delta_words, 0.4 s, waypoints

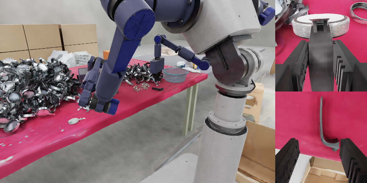R 140 396 1207, 1 100 0, 51 -1 86, 34. L -328 370 1143, -28 61 74, 93 0 36, 17. Camera 483, 0 38 93, 100 1 0

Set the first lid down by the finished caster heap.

R close 1 L left 7 down 63 near 1 tipnear 1 close 17
